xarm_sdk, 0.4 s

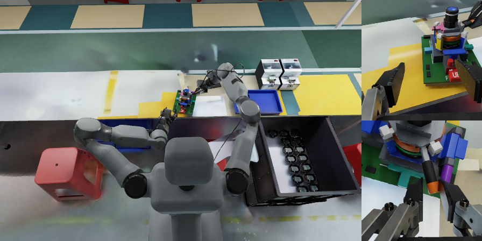R 690 -99 93, 8 54 -84, 99 4 13, 22. L 521 77 150, 87 -20 -44, -23 -97 0, 60. Camera -160 26 1257, 47 -1 -88, -2 -100 0
right.set_servo_cartesian([690.3, -99.2, 92.8, 171.3, -31.9, 97.1])
right.set_gripper_position(184)
left.set_servo_cartesian([521.0, 76.7, 150.5, -179.9, -63.7, -13.3])
left.set_gripper_position(508)

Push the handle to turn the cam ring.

right.set_servo_cartesian([692.0, -99.1, 92.6, 171.3, -31.5, 96.2])
left.set_servo_cartesian([521.0, 77.0, 150.4, -179.9, -63.7, -13.3])
left.set_gripper_position(511)
